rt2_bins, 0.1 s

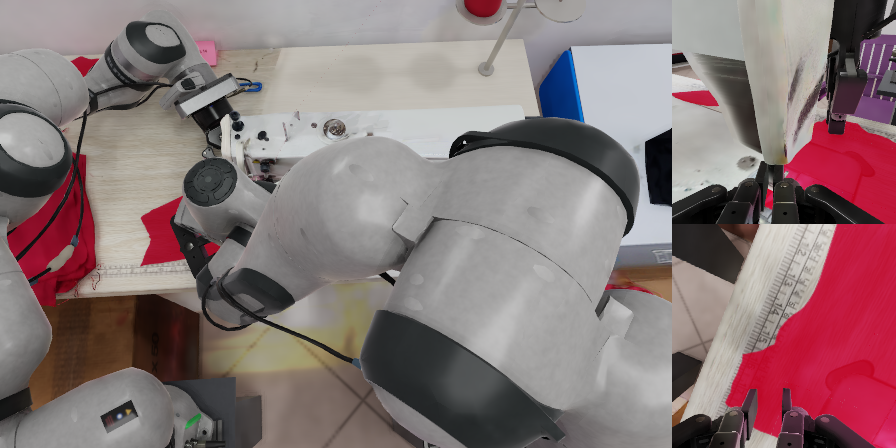R 310 124 15, 1 1 -100, 91 41 2, 25. L 463 119 34, -82 -49 -30, -51 86 0, 10. Camera 65 -8 908, 31 -4 -95, -6 -100 2

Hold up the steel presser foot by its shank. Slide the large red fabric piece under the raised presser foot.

0 129 130 128 128 128 128 183 128 128 126 128 128 128 255
